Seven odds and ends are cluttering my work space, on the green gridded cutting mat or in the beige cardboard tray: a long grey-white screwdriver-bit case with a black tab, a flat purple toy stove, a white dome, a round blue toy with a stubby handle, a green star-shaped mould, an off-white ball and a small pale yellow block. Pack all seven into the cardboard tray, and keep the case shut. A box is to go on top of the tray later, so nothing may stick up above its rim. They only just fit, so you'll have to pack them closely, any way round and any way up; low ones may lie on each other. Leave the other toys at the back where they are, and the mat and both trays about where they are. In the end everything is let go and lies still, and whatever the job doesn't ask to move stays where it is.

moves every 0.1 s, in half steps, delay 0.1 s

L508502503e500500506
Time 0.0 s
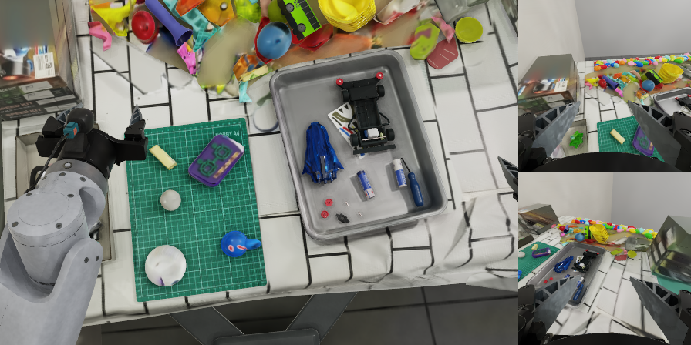C576 R597702315459558570587502549079e630623205 L450702328503557582600499497079e424687206

L530506511496504495500e500502521
L561508522493512492500e498500544
L584510530492516491500e497498564
L603516530488518492500e497494579
L610518527485520495500e495486592
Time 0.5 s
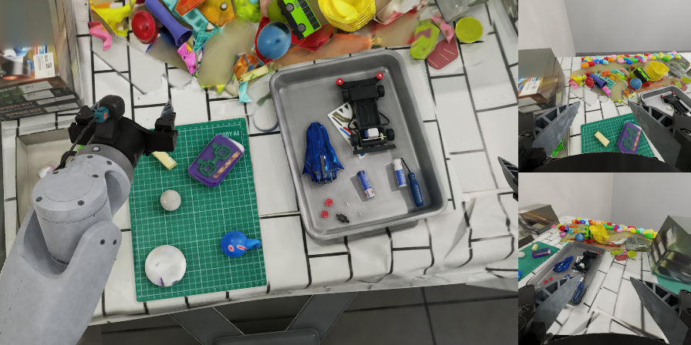C576 R597702315459558570587502549079e630623205 L467706332515563576599491488079e423685217

L609520522483524502500e495476599
L594524517482524510500e494464603
L573530511480520517500e494454603
L545532509480516523500e494446597
L516530510482514528500e495440589
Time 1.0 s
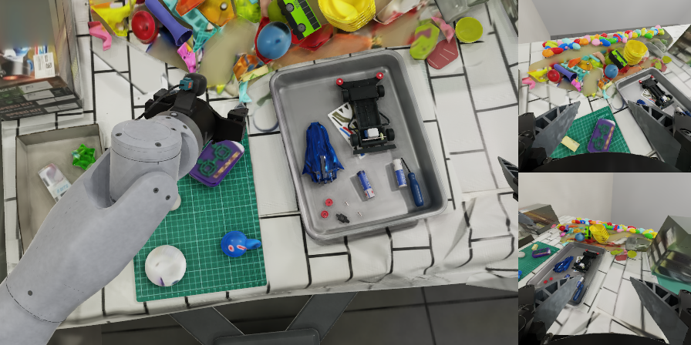C576 R597702315459558570587502549079e630623205 L489714335522578558596494471079e422677240

L491526511485510531500e496436578
L472520511486504530500e497438564
L461514513489500528500e498446549
L462508511493500522500e497458534
L474502509496500514500e499474520
